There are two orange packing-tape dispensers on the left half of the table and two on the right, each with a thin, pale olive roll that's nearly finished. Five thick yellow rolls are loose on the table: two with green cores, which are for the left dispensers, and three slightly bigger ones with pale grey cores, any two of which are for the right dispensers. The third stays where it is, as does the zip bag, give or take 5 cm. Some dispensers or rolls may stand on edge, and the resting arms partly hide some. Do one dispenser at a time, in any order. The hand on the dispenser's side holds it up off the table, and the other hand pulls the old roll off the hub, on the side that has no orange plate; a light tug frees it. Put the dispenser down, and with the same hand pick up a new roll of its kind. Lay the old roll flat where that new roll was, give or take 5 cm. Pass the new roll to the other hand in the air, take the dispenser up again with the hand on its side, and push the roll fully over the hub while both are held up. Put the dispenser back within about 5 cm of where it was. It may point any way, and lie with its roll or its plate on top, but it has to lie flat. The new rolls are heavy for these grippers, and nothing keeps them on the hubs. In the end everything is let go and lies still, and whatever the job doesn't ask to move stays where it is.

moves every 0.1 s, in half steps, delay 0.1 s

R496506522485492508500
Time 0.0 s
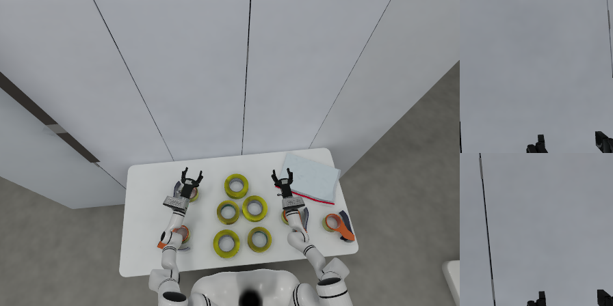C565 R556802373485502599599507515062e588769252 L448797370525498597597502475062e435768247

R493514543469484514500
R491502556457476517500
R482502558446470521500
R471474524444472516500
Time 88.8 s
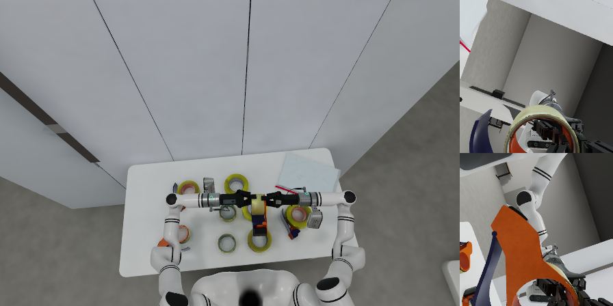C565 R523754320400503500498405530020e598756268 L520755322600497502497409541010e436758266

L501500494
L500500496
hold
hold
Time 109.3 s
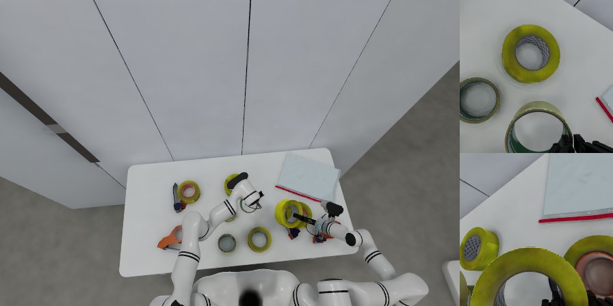C565 R573818318457580542583553485029e629730238 L524805333514597521586477545003e467728286

R498496504 L529548481510586520497
R498498504 L520542481511588519497
L502536486511586519497
L494534484511586519497e489500504
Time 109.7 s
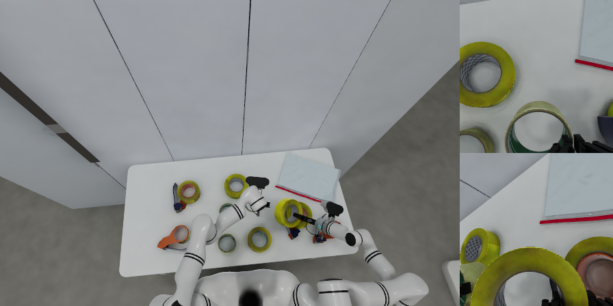C565 R573817319457580543583553485029e629730238 L529814330514597521597491478003e473730284

L484530488511586519497e481496507
L476522495511588519497
L473520496511584519497
L477522493512584517497
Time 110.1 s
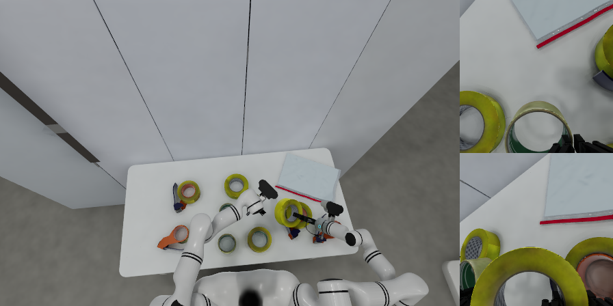C565 R573817319457580543583553485029e629730238 L526820328513597520561508421003e469730285

L477522492512586517497
L476522491511586519497
L476522491511586519497
L475522492511586519497
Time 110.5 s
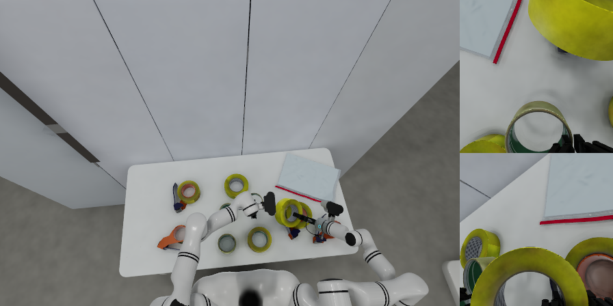C565 R573817319457579543583553485029e629730238 L522824327513597520496521402003e465731286

L475522492512580517497
L479522492510574516497
L485532495506550512497e494502499
L490540498502526505497e502508496
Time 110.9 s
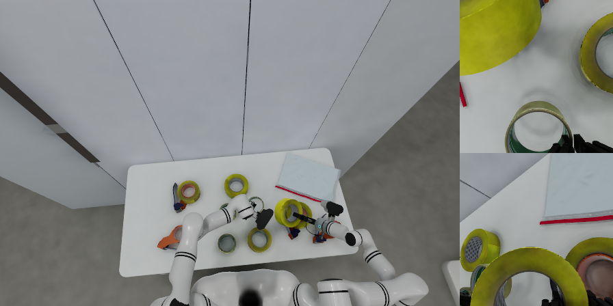C565 R573817319457579543583553485029e629730238 L517828326513597521441524423003e461732286

L495544497501514503497
L501548494
L501532494
L501512494
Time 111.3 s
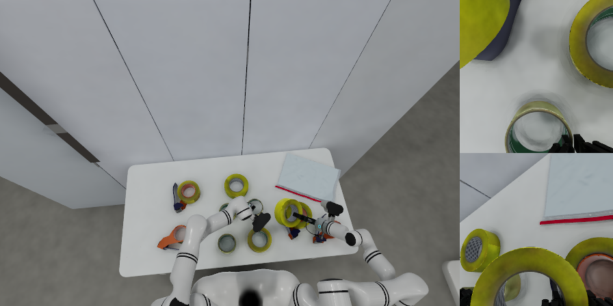C565 R573817319457579543583553485029e629730238 L517836326514597520434524429003e463735285

L500502496500500500523
L500502496500500500523
L499502497500500500517
hold
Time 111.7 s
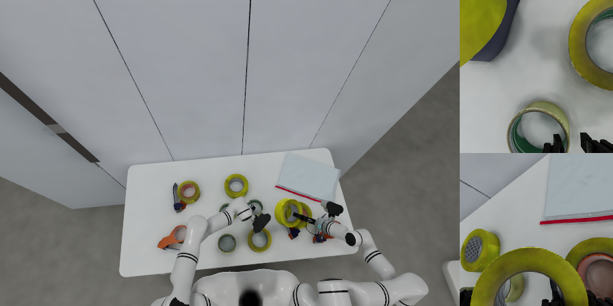C565 R573817319457579543583553485029e629730238 L517837325514597520434524429024e463735285

hold
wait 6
R486474502505500503490 L497468492498498499500
R471448506512498503490 L494436484498494499500
R458442509518496504490 L505424476491470491536
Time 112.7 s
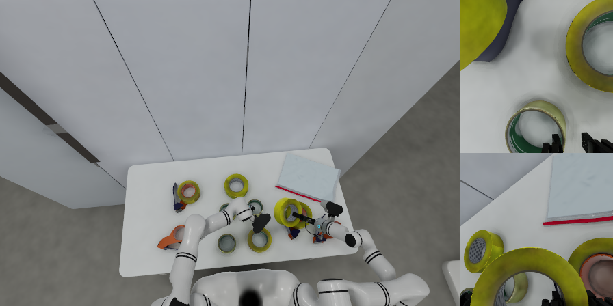C565 R571814319456578545583555486029e629729237 L516833324513597520436523427026e461733286

R453450506519496507490 L516428466483446485536
R447478495523496508490 L522426457476432480523
R445500490527498508490 L527424453473424478505
R456540477521498508490 L524428458470424475500
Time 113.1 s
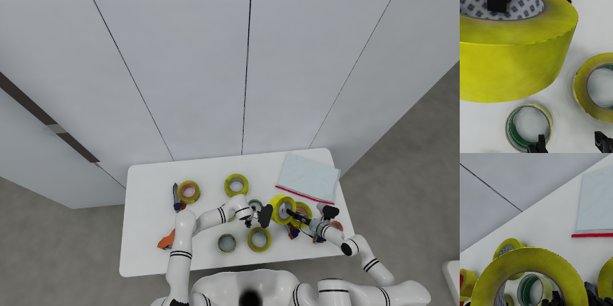C565 R562807321452568556581559498029e628731232 L519818315518598512477516404061e455727288

R467564476518498509490 L521432461469426472500
R486572478510502507490 L515442474467430467500
R495564482505504503490 L512448484468436460500
R494532493506500505490 L503472495482464476500
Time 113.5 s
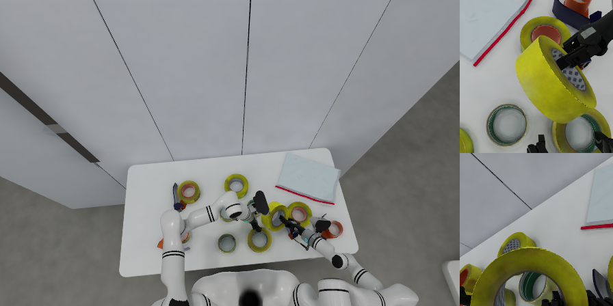C565 R556818317450559563579561505029e624739228 L524805308536593503533491406061e444727287

R500512496501500507490e526456590 L498482504482472472500
R505494504500506509490e555418628 L506476507471456453500
R513506500e564412636 L494482522468450447500
R511518490493502497490e551422621 L494486522470456446500
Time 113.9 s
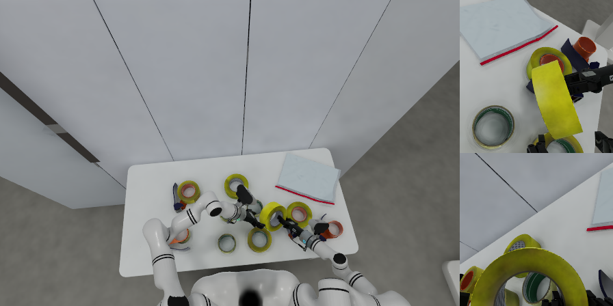C565 R554819317448555565577563509028e621744224 L525799309560580502551463422061e431736281

R507514490494500499490e542434608 L506500520475464459500
R500506491e535442599 L519514511481474471500
R495498496e531448590 L540522504492490485500
R494494499e528450586 L549534503495496496500
